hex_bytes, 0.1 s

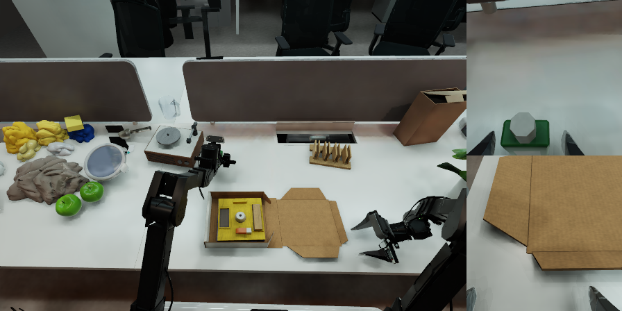R 403 791 314, -84 55 1, 1 1 100, 79. L -75 778 687, 15 50 86, 98 0 -18, 45. Camera 819, -1 75 66, 100 2 0

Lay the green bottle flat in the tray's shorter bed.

8008008008008008001148017F47FF8058107FEFB0
